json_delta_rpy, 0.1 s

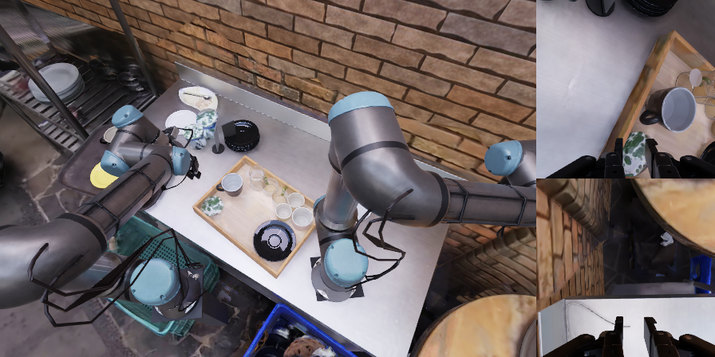R 125 -721 203, 0 0 -100, -78 62 0, 24. L 369 187 143, -10 -40 -91, -24 -88 41, 27. Camera -188 -47 1000, 51 -3 -86, -9 -100 -2

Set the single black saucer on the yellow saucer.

{"right": {"position": {"x": 0.2, "y": 0.1, "z": -0.4}, "grip": 0.27}, "left": {"position": {"x": -19.2, "y": -19.6, "z": -7.4}, "rotation": {"roll": -2.0, "pitch": 0.7, "yaw": -1.7}, "grip": 0.29}}
